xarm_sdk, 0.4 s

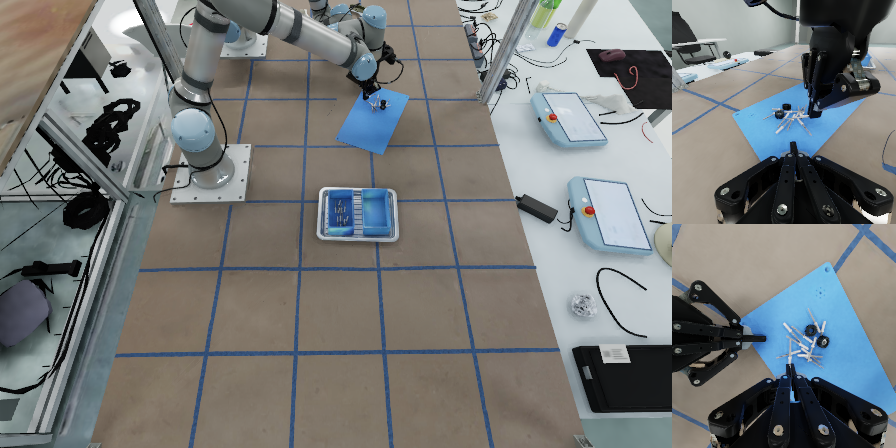R 543 -31 42, 0 0 -100, 57 -82 0, 4. L 554 42 16, 35 -75 -56, -90 -43 0, 0. Camera 419 -1112 993, 0 48 -88, 100 -1 0
right.set_servo_cartesian([543.2, -31.0, 41.8, 179.9, 0.4, 34.8])
right.set_gripper_position(34)
left.set_servo_cartesian([554.1, 41.7, 16.2, 180.0, -56.2, -64.7])
left.set_gripper_position(0)

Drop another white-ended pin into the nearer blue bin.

right.set_servo_cartesian([544.1, -31.0, 58.3, 179.8, 0.1, 34.7])
right.set_gripper_position(0)
left.set_servo_cartesian([553.9, 41.8, 16.2, 180.0, -56.2, -64.7])
